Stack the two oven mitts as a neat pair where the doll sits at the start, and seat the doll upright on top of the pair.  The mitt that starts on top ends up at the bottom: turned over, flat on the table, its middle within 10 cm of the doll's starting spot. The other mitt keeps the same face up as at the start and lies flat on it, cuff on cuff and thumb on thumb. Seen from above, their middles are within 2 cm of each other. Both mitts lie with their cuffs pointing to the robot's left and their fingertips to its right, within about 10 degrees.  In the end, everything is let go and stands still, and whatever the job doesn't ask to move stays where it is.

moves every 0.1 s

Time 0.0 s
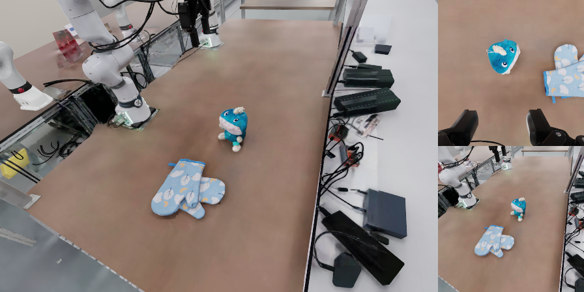C549 R481569413503600502463503407059e375519464

R501503500500503500492
R503506500500506500492
R507515500500515500494
R511523499500522500500
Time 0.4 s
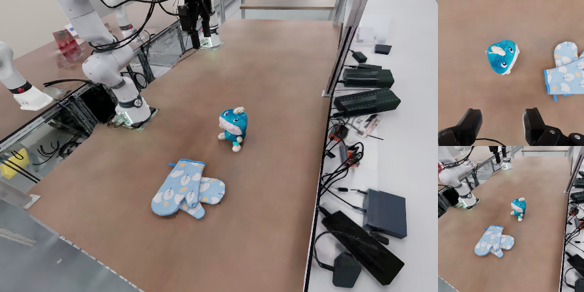C549 R482571412502600502456503410050e375519464

R515533499500531500500
R518539499500537501500
R519543499500541501500
R519543499500543501500
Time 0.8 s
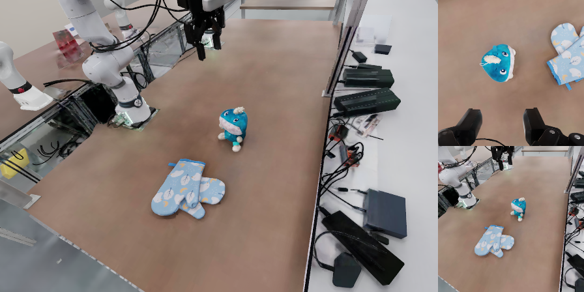C549 R487582412502600502428503431050e378520463

R518543498500543501500
R518542498499543501500
R517542497499543501500
R518542497499544501500
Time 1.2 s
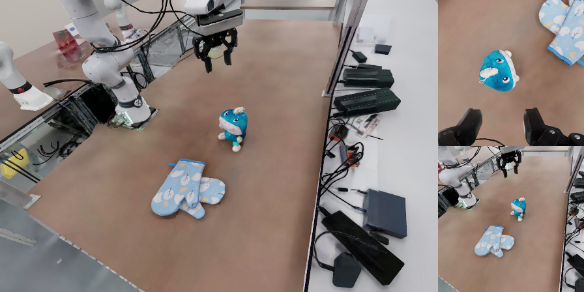C549 R493594412502600503406503467050e382521462

R517542497499544501500
R518542497499544501500
R518542498499543502500
R518542498499543502500
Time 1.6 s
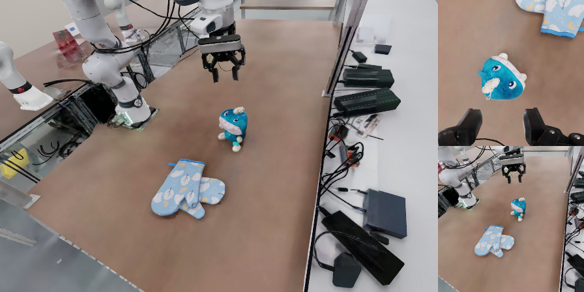C549 R498607412502600502401502510050e387523459

R519542498498543502500
R519542497498544501500
R519542497498544501500
R518542496499544501500
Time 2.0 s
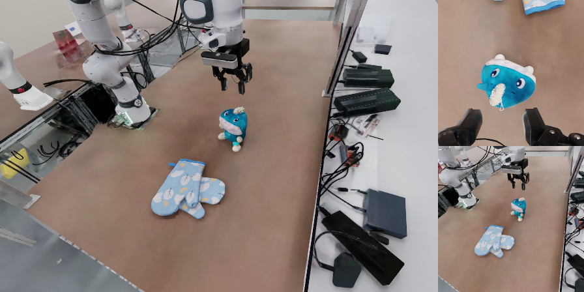C549 R504620412502600501414501551050e394526457

R516538496499540502500
R515534495499536502500
R512524495499528501500
R511516495499521500500
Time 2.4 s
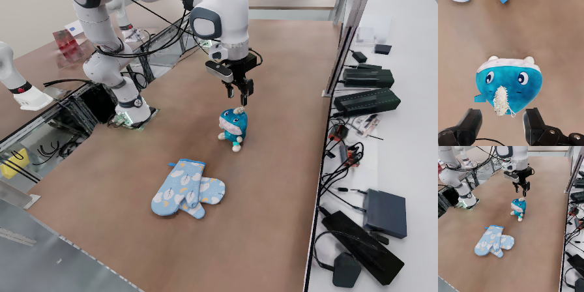C549 R507631412500600501436499576050e399529455

R508506495499513500500
R506501496499508500500
R505498497499505500500
R505497497499503500500
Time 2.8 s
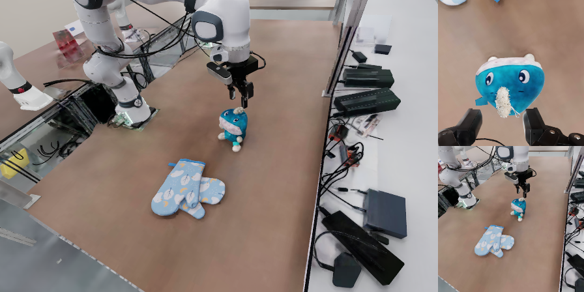C549 R508632412500600501441499581050e400530455

R504498498
R504498498
R503499498
R503499497
R503499497
R503499497
R503499497
R503499498
R503499498
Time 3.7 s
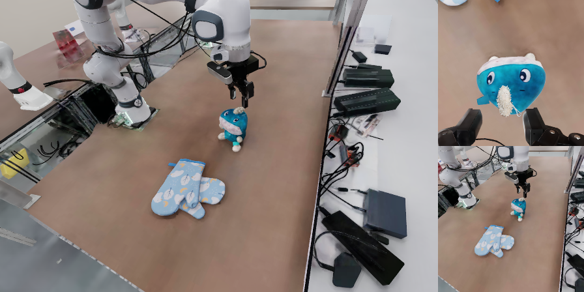C549 R508632411501600501442500582050e401530455

R502499499
hold
hold
hold
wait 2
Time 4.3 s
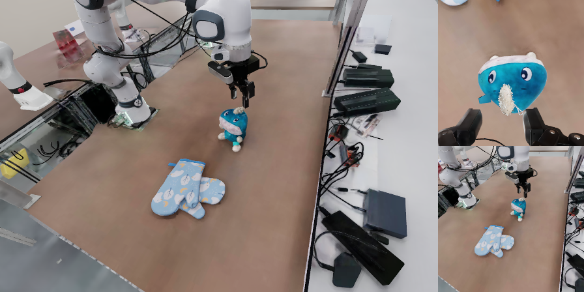C549 R509632411501600500443500582050e401530455

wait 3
R497506499
R495512498
R495522498
R494529498
R496530499
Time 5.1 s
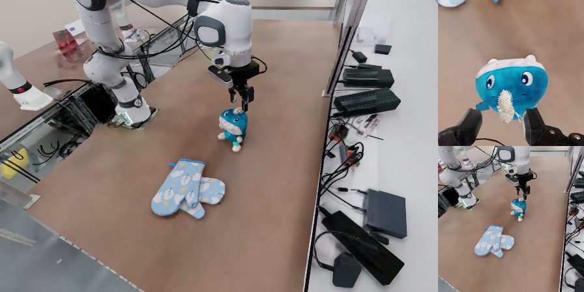C549 R508637410499600501443499582050e403531454

R498527500
R499518500
R499509500
R499504500499499497460
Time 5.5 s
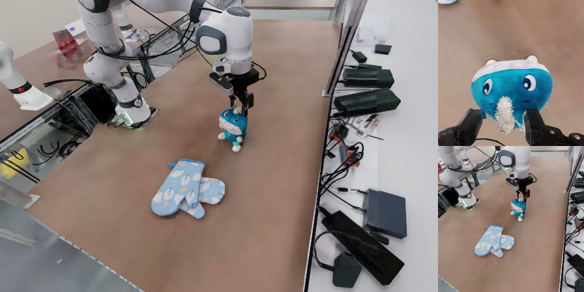C549 R508642410498600501443498582049e405532454

R499501500499499497460
R498501500499499498460
R497501501499499498460
R497501501500499498465
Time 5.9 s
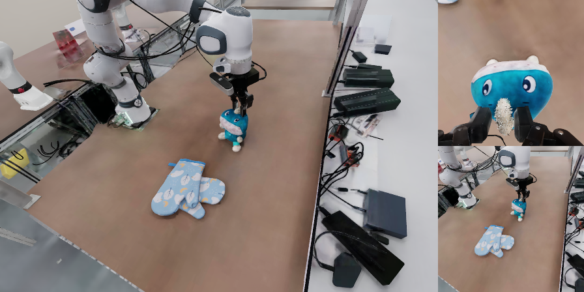C549 R508642410499600501443499582025e405532454

R497501501500499498472
R497501501500499498478
R497501501500499498480
R497501501500499498481
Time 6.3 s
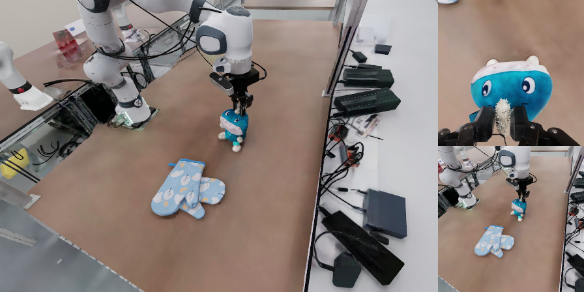C549 R508642410499600500443499582019e404532454

R497502501500499498481
R497501501500499498482
R498501501
R498501501
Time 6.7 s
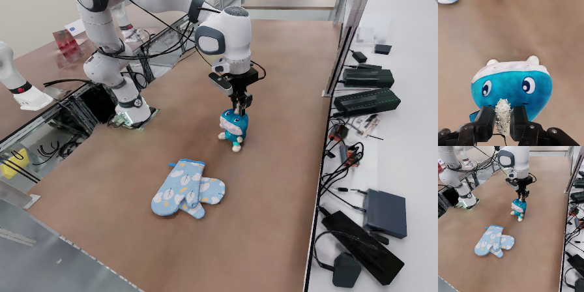C549 R508642410500600500443500582018e404532454

R499501501
R499501501
R499501501
R499501501
R499501501
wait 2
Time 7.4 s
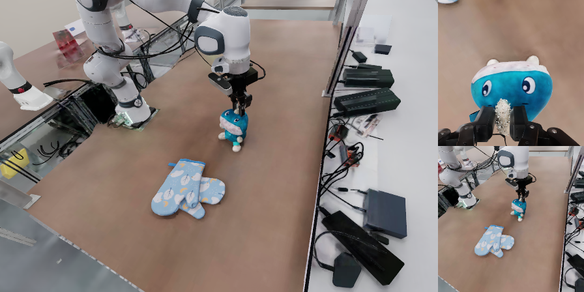C549 R508642410500600500443500582018e403531454

hold
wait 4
R500496502
R501490504
R502481512500496500490
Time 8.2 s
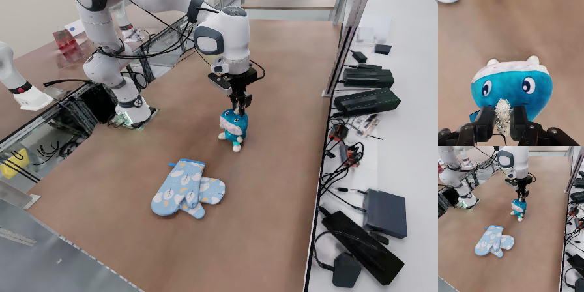C549 R508642410501600500442501581018e403531454

R504472519500492500490
R507473531500480500490
R507477540500470501490
R508483544500463502490
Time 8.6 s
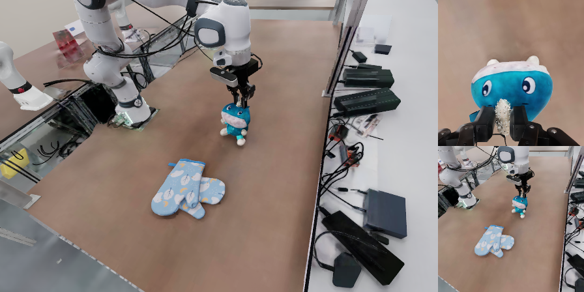C549 R511637418503600501427501568018e401530456

R507489545499460502490
R506491544499459502490
R505492542498458502490
R505491540497458502490
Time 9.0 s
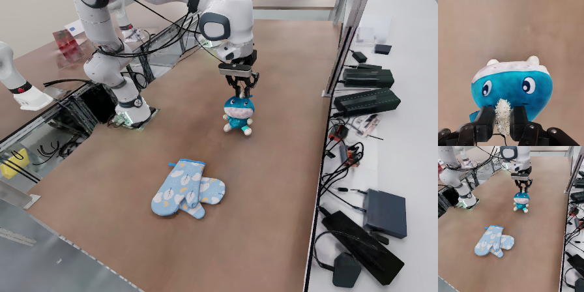C549 R514637433502600503405501532018e402530459

R506491539497457502490
R506490539497457501490
R506490538497457501490
R507491538497458501490
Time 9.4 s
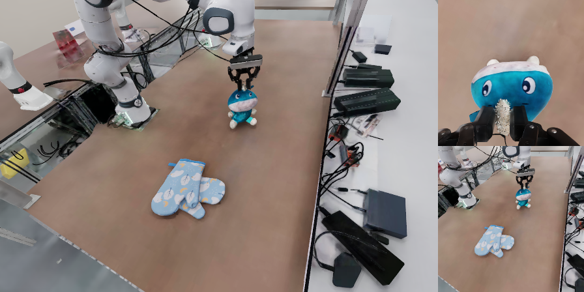C549 R517637446502600503401502489018e402529461

R507491537496458501490
R508492537496458501490
R510492537496457501490
R511493537497457502490
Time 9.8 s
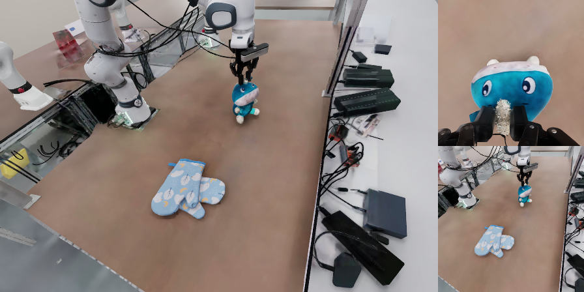C549 R518636459502600503415503448018e403529463

R513494537497457502490
R515494537497458502490
R517494537497458501490
R518493537497458501490
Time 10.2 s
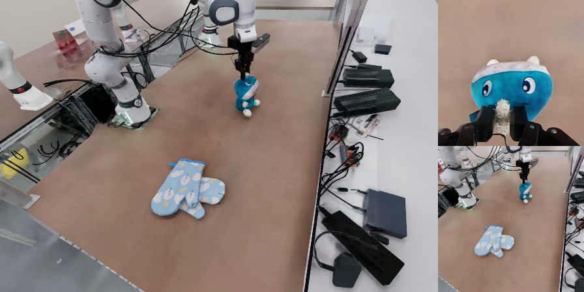C549 R520636473501600503445503416018e405530465

R519493537497458501490
R519495535497460501490
R519497533497462501490
R516504522497473501490
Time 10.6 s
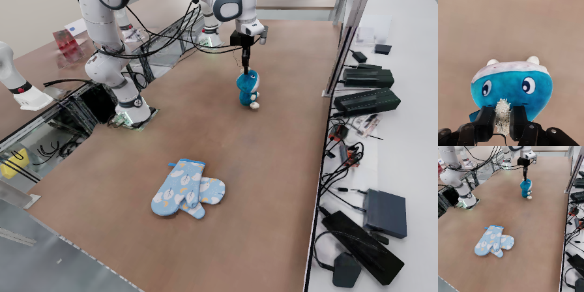C549 R523637485501600503483503402017e408532466

R514511512497484501490
R512511502497492501490
R512509497498497501490
R513505496
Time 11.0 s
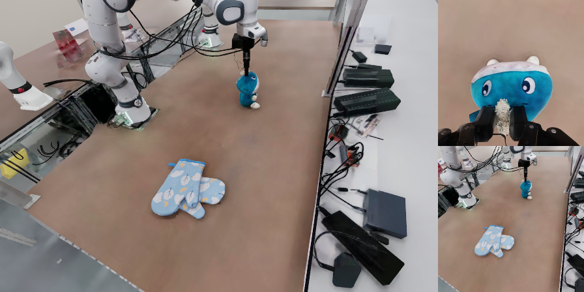C549 R523642488499600502492502400017e411534466

R514502496
R513501496
R513501496
R513501496
R513501496
R513501496
R513501496
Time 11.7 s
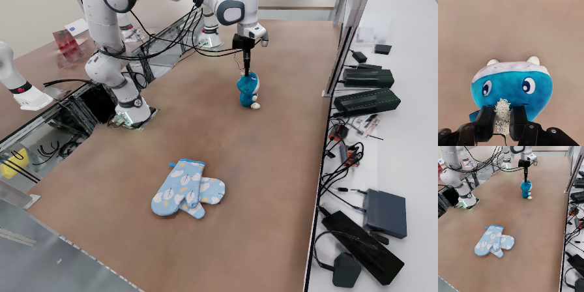C549 R524642487499600502493502400017e411535466

R512501496
R509501497
R505500498
hold
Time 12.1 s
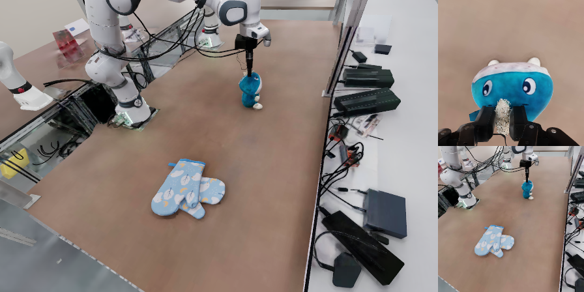C549 R527642487500600501494501400017e413536466

hold
R498500499
R497500499
R497500499
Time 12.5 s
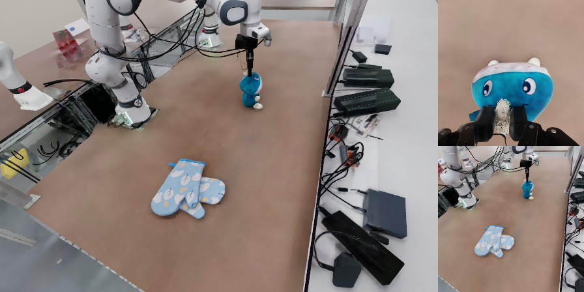C549 R527642487500600501493501400017e413537466

R497500499
R497500499
R497500499
R497500499
R497500499
R497500499499500500534
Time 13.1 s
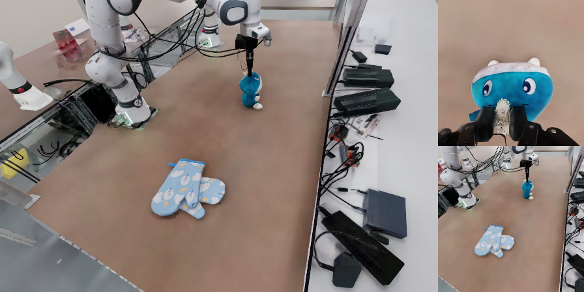C549 R527642487500600501493501400017e414537466

R497500499499500500534
R497500499499500500533
R497499501500499500527
R497497503501499500521
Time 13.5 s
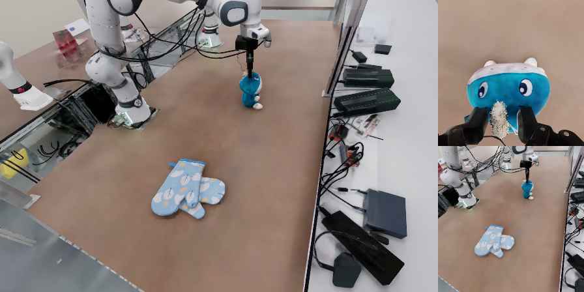C549 R527643486499600499492499400039e414537466

R497496504501499500514
R497496504501499500508
R497496505
R497496505
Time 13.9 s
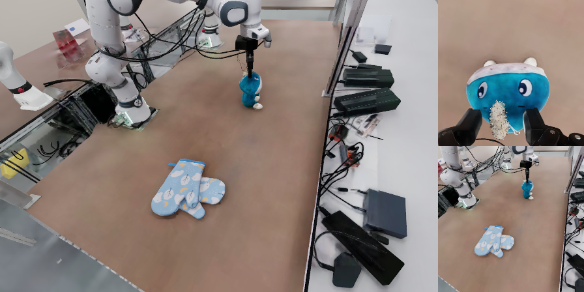C549 R527643486499600499492499400050e414537466

R497496505
R497496505
R497496505
R497496504
R497496503
R497496502
R497496502
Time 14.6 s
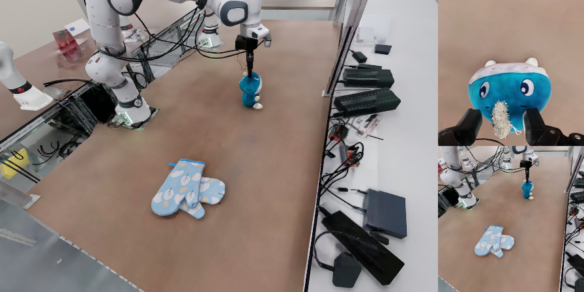C549 R527643486499600499492499400050e414537467

R497496502
R497497502
R497499501
R498500500
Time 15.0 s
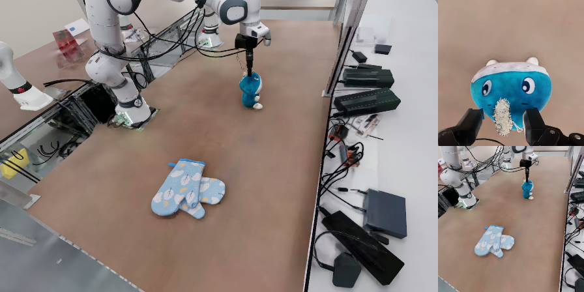C549 R527642487500600500492500400050e413536467

R498501500
hold
hold
hold
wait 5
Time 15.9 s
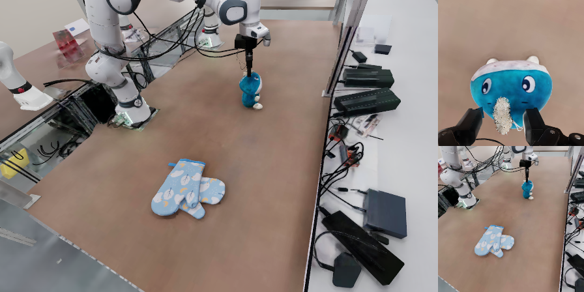C549 R526642487499600500493500400050e413536467

hold
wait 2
R501494500
R501488500
R499474496
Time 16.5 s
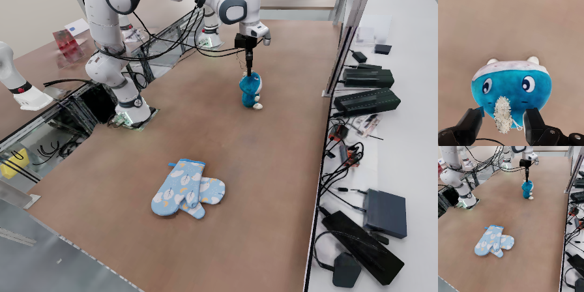C549 R526641487500600500493500400050e412535466

R497462491500502500500
R488466469500507500500
R480474449500512500500
R472488430500516501500
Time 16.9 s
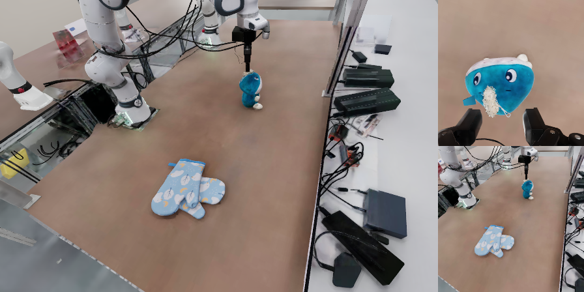C549 R523631478500600501486501401050e407532465

R464498419500518501500
R461503417499519501500
R461504419499519500500
R463505422499519499500
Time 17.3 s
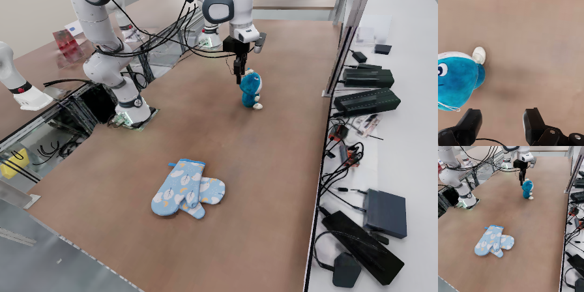C549 R512632452498600501467500406050e399527462

R465506423499519498500
R466508424499519498500
R467510424499519498500
R468512424499519498500
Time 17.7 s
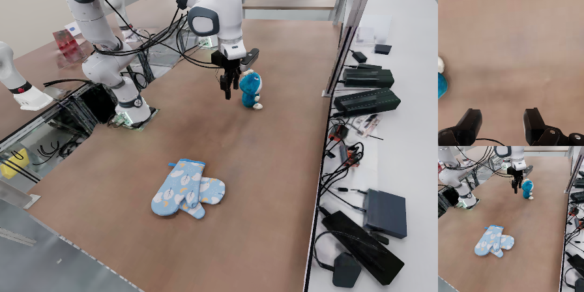C549 R501634428498600501449500414050e393525459

R469514424499519498500
R471517424499519498500
R472520424499519498500
R473522424499518498500
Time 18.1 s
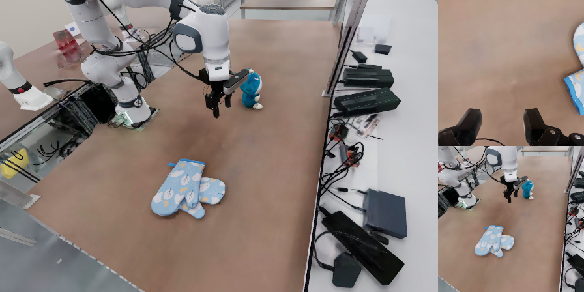C549 R489638404498600501433500425050e390525455

R475524424499519498500
R476527422500519499500
R477528421500519499500
R479528419499519499500
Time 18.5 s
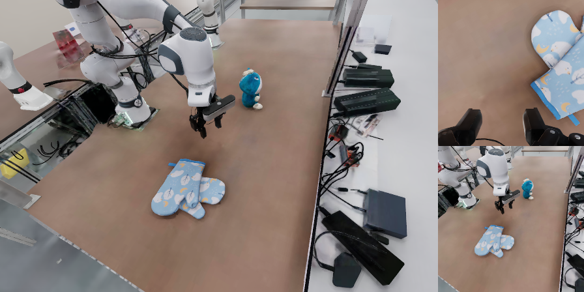C549 R477645382499600502420500439050e391527448

R482527417499519499500
R483527415499519500500
R484528414499519500500
R484529412499519500500
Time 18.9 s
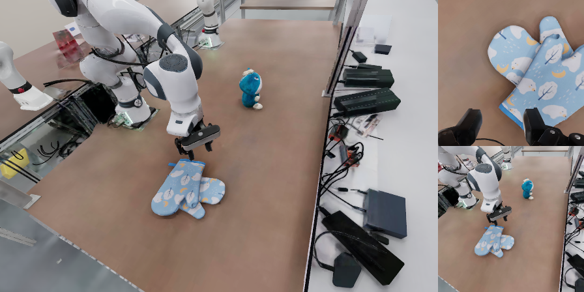C549 R467651359500600502411501455050e393532439

R483530411499519500500
R485528416499518501500
R488527422499517501500
R495522440499513501500
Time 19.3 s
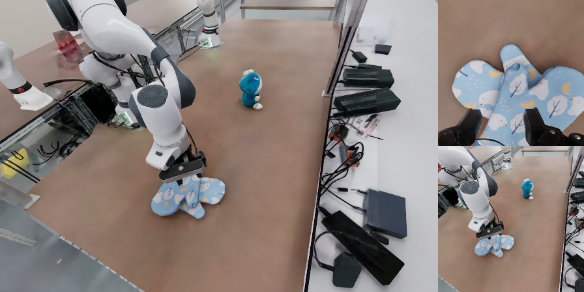C549 R458658337502600501404502471050e396539428

R500517456499511502500
R505511473500507502500
R509507485500505502500
R509505491500503502500
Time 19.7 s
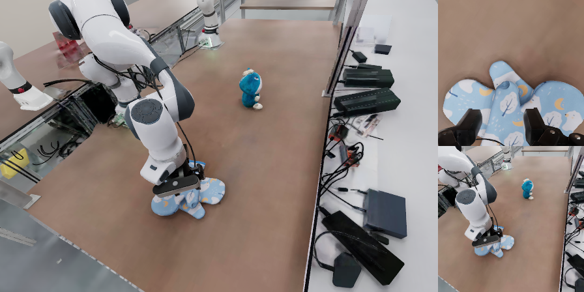C549 R457660330502600501403502476050e398544424

R508504493500503502500
R507505494500503502500
R507505495500503502500
R507505495500502502500
R506506495500502503500
R506506495500502503500
R506506495500502503500
R507505495500502502500
R507505495500502502500
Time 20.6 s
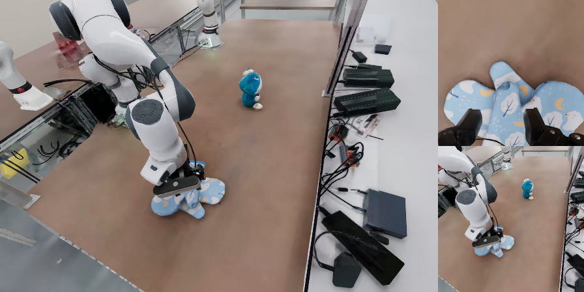C549 R457660329502600501403502476050e398544423

R506505494
R505504495
R505503495
R505502496
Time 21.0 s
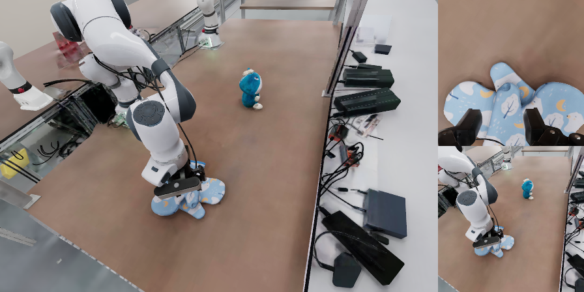C549 R458661329502600501403502476050e398545423

R505502496
R505502496
R504502496
R504502496
R504502496
R503502497
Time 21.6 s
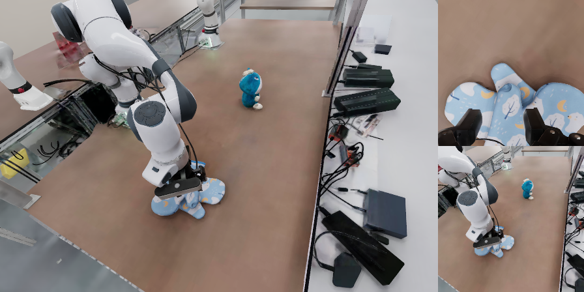C549 R458661329502600501403502477050e399545423

R503502497
R502501497
R502501497
R502501497
R502501497
R502502497
R501502498
R500502498
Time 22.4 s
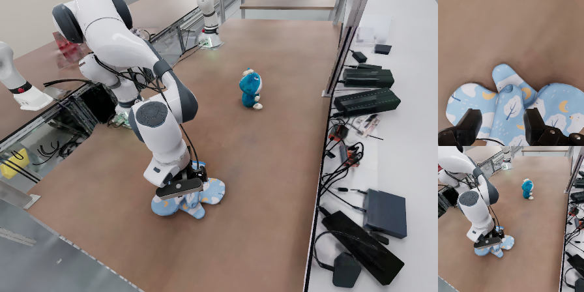C549 R459661329501600501403502478050e399546422

R499501498
R499500498
R499500498
R499500498
R499500498
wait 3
R499505497
R499510496
